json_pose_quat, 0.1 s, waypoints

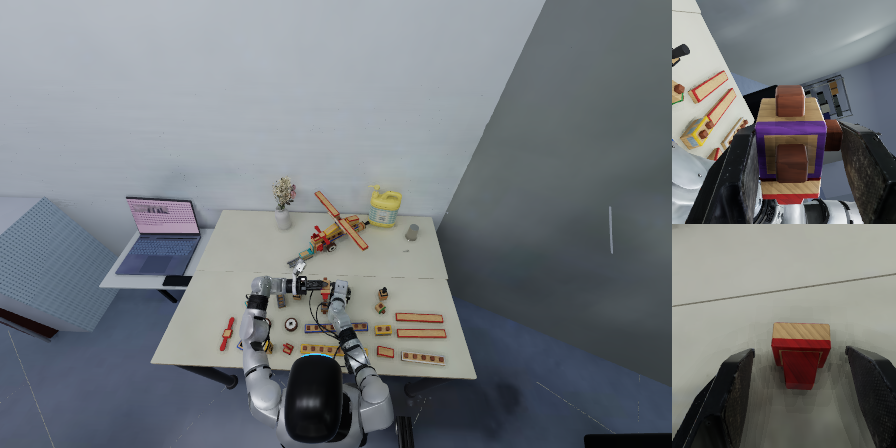R 453 -51 26, 85 -12 -51, -16 -99 -3, 51. L 350 11 254, 7 -100 -5, -34 -7 94, 42. Camera -57 -44 1066, 65 2 -76, 3 -100 -1
{"right": {"position": [0.453, -0.051, 0.026], "rotation": [0.025, 0.866, -0.078, 0.494], "gripper": 0.051}, "left": {"position": [0.350, 0.011, 0.254], "rotation": [0.676, 0.716, -0.102, 0.143], "gripper": 0.042}}

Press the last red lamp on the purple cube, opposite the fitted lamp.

{"right": {"position": [0.460, -0.053, 0.017], "rotation": [0.028, 0.865, -0.077, 0.496], "gripper": 0.052}, "left": {"rotation": [0.676, 0.714, -0.102, 0.149], "gripper": 0.000}}
